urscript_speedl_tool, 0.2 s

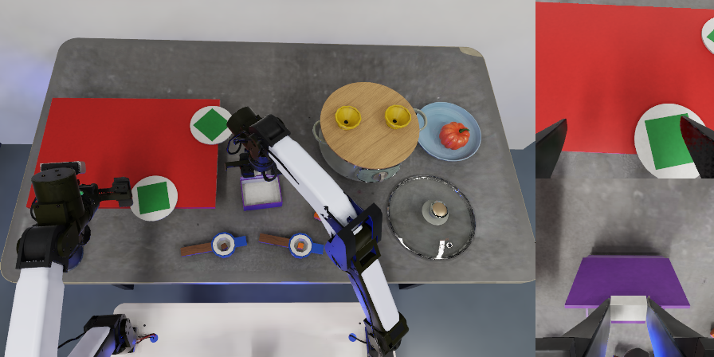R 10 869 379, -1 99 12, 99 0 13, 26. L -324 750 298, -5 71 70, 100 -1 8, 87. Camera 993, 3 92 38, 100 -3 0

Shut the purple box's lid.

speedl(in_tool([-0.011, 0.003, 0.004, -0.02, 0.21, 0.00]), a=5) # right
rq_move(211) # right
speedl(in_tool([0.000, 0.000, 0.000, 0.00, 0.00, 0.00]), a=5) # left
rq_move(0) # left
